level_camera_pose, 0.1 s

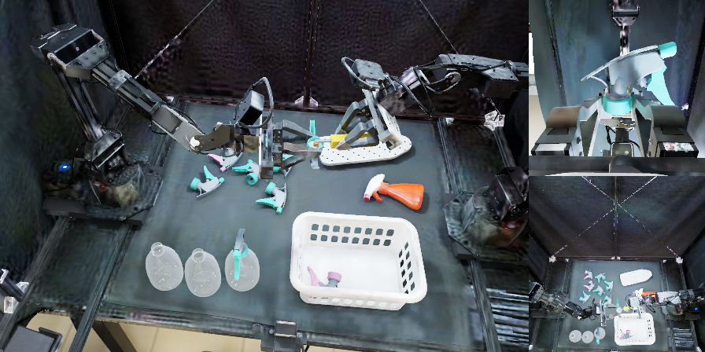R 141 557 586, -74 67 -4, 5 0 -100, 19. L 95 566 582, 100 0 -2, 2 0 100, 27. Camera 900, 0 75 66, 100 0 0
R535639397426567496505500400019 L524642395600500498502500600027

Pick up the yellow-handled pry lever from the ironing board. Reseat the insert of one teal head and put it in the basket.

R535637396425566496505500400000 L524641395600500498502500600000
